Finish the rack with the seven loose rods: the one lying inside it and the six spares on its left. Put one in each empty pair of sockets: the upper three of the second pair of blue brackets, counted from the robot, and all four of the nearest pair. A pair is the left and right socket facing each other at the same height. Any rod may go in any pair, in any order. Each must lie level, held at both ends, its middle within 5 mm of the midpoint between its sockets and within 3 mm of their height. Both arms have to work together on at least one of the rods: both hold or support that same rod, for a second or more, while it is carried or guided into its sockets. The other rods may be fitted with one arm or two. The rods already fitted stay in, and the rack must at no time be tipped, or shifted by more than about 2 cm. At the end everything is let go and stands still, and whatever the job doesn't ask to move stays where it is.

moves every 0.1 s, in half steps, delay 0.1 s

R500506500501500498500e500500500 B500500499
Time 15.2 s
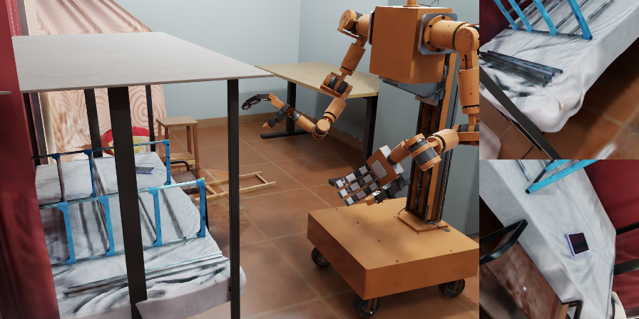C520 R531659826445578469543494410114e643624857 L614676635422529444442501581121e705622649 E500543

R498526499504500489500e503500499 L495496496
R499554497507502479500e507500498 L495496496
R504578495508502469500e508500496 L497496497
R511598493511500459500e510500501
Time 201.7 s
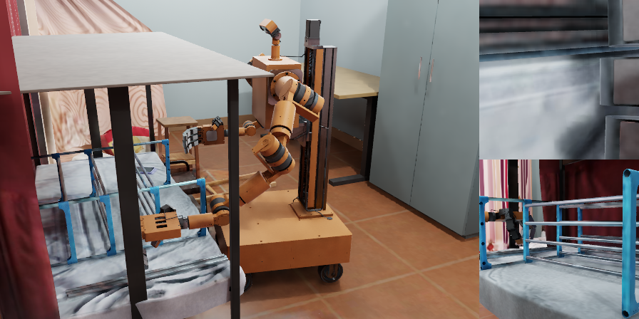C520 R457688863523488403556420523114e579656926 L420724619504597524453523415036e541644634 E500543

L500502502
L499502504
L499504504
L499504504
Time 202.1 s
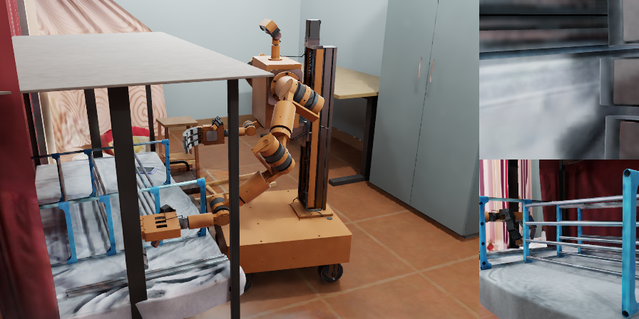C520 R457688863523488403556420523114e579656926 L420725620504597524453523415036e541644634 E500543

L497502504
L497502504
L499502504
L499502504
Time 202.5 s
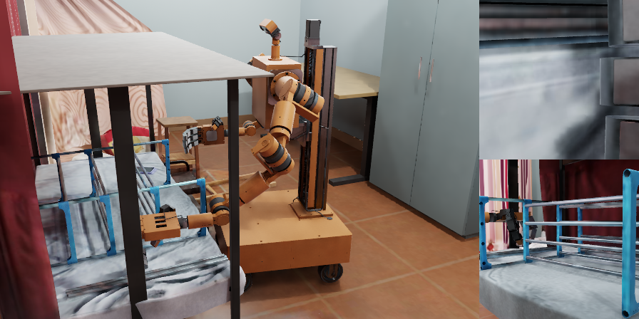C520 R457688863523488403556420523114e579656926 L419725621504597524452523415036e541645635 E500543

L499504504
L499504504
L499502506
L499502504
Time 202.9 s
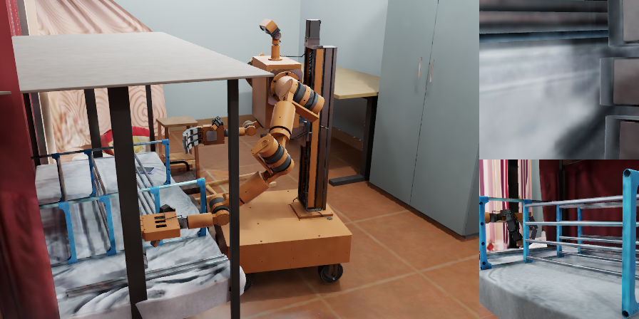C520 R457688863523488403556420523114e579656926 L419726622504597524452523415036e540645635 E500543

L497502504
L497502504
L499502504
L500504502
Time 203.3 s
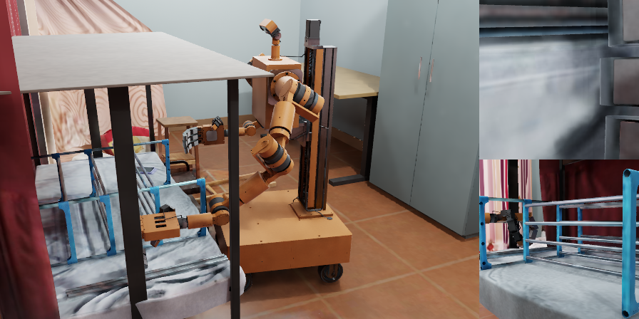C520 R457688863523488403556420523114e579656926 L419726622504597524452523415036e540645635 E500543

L500504500
L500504500
L500504500
L500506500
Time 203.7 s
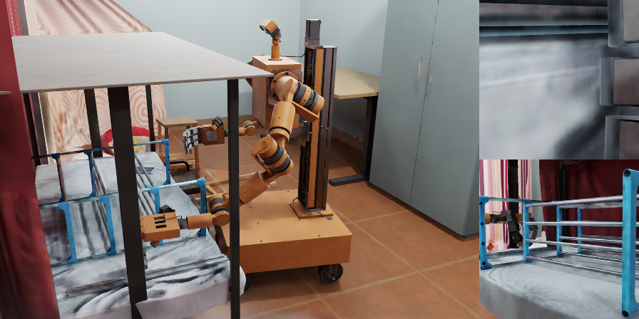C520 R457688863523488403556420523114e579656926 L419727623504597524453523415036e540646636 E500543

L500506500
L500506500
L500506500
L500504500
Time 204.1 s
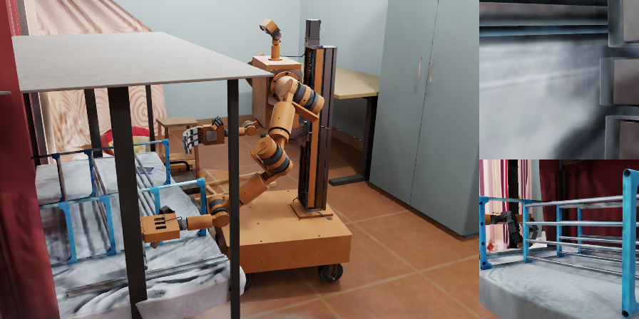C520 R457688863523488403556420523114e579656926 L418728622504597524453523415036e539647636 E500543

L500504500
L500506500
L500506502
L500504502
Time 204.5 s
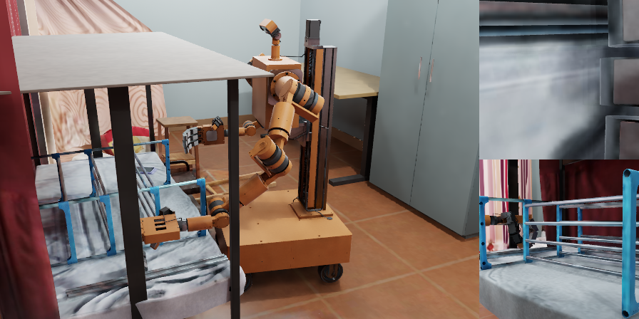C520 R457688863523488403556420523114e579656926 L418729622504597524453523415036e539647637 E500543

L500506500
L500506498
L500506500
L500504500
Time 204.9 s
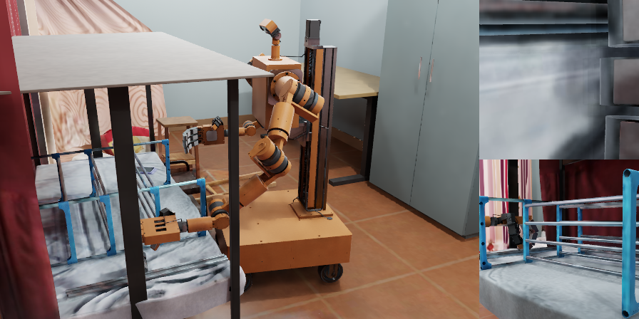C520 R457688863523488403556420523114e579656926 L418730622504597524453523415036e538648638 E500543

L500504500
L500506500
L500506502
L500500500
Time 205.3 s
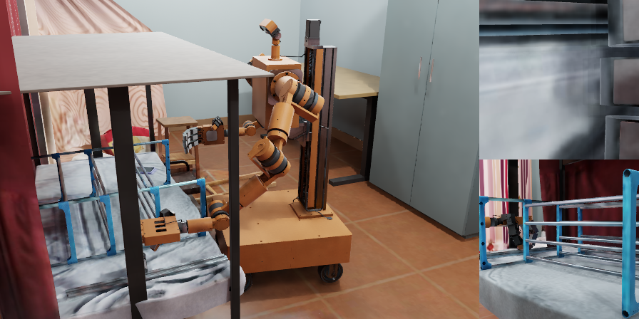C520 R457688863523488403556420523114e579656926 L418730622503597524453523415036e538648639 E500543

L500500500
hold
hold
L511502504
L522502510
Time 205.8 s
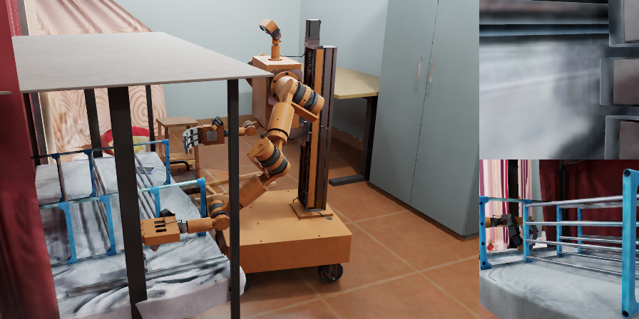C520 R457688863523488403556420523114e579656926 L419730623503597524453523415036e538649638 E500543

L526502511
L527504509
L527504509
L526504511
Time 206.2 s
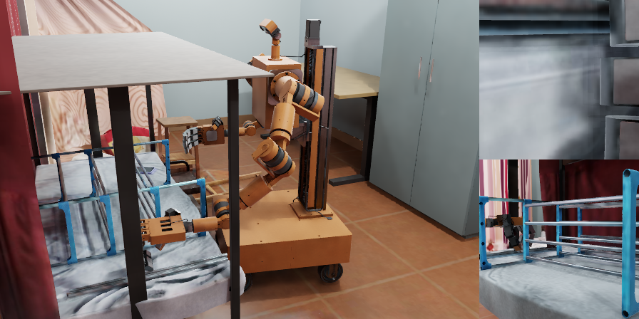C520 R457688863523488403556420523114e579656926 L424731625503597524452523415036e542648636 E500543

L527504509
L515502505502502500500
L515502505
L522502510
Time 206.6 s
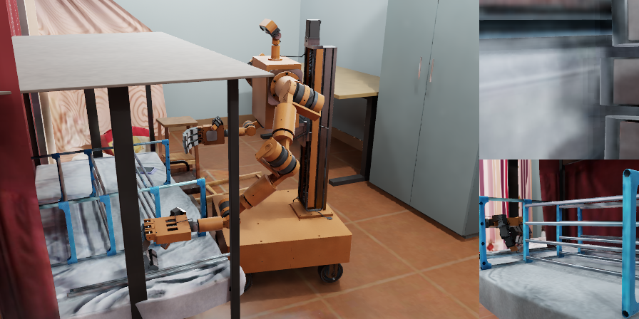C520 R457688863523488403556420523114e579656926 L428731627503597525452523416036e546647634 E500543

L526502511
L529502509
L527502509
L527502509
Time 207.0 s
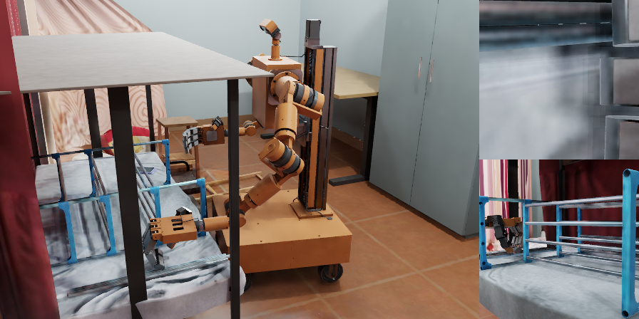C520 R457688863523488403556420523114e579656926 L433732630504597525451524416036e549645633 E500543

L526502511
L515504507
L515506507
L522506510
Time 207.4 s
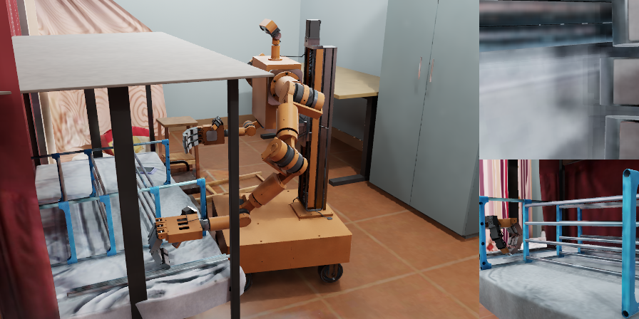C520 R457688863523488403556420523114e579656926 L438732632504597525451524416036e552644632 E500543

L526506511
L527504509
L527504509
L526504511
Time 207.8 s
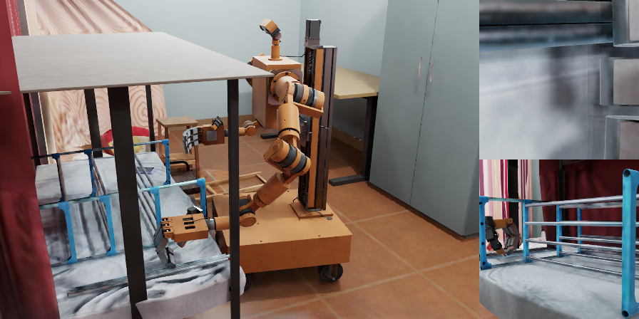C520 R457688863523488403556420523114e579656926 L443733634503597525451523416036e555644631 E500543

L526502511
L515502505
L515502505
L523500508
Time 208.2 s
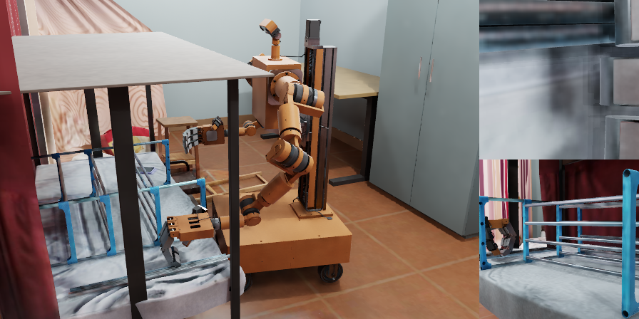C520 R457688863523488403556420523114e579656926 L447733636503597525451523416036e557643630 E500543

L526502511
L526502511
L527502509
L527502509
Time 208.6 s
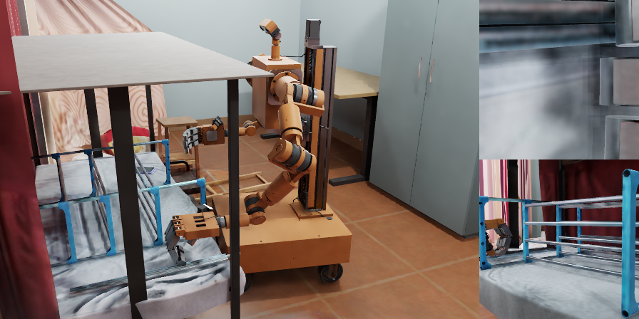C520 R457688863523488403556420523114e579656926 L452733638503597524451523416036e560641629 E500543

L527502509
L517502505
L515502507
L522500510
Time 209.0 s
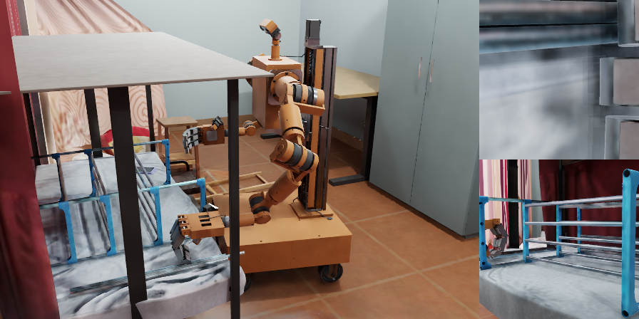C520 R457688864523488403556420523114e579656926 L457733639503597524451523416036e562640628 E500543

L527502509
L527502509
L526502511
L526502511
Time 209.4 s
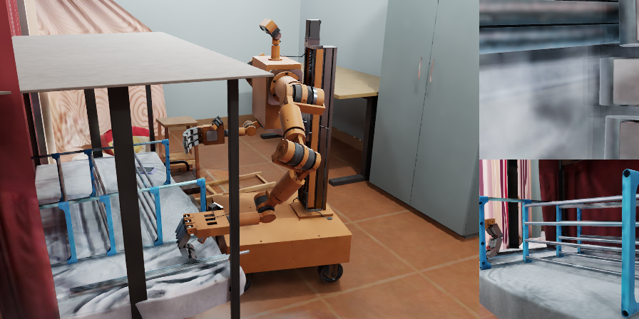C520 R457688864523488403556420523114e579656926 L462733642503597524451523416036e563640628 E500543

L526502511
L515502505
L515502505
L523500508
